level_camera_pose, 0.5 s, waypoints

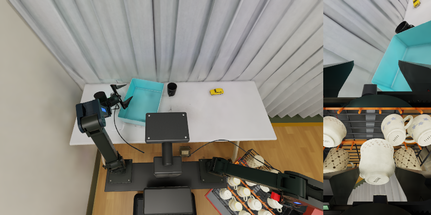R 660 1018 -2, 35 88 31, -65 -1 76, 65. L -210 788 533, 71 16 69, 34 78 -53, 84. Camera 993, 0 88 47, 100 0 0
R665754249535588531435499576065 L448697383571516569534578447084

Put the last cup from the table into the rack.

R671767241540587529442500581024
